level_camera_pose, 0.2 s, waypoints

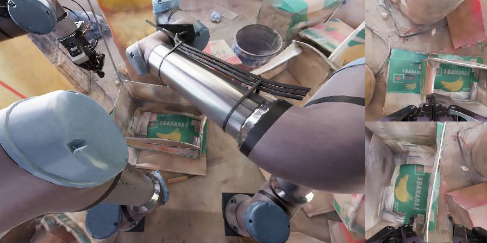R -56 540 465, -1 100 -5, 2 5 100, 55. L -347 475 443, 16 98 -10, 99 -17 -2, 0. Camera 945, -1 91 42, 100 1 0
R486635366499600495502505600055 L413619361516598490599483498000

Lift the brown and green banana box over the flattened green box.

R484635367498600495505505600055 L413618361519598489598481496000
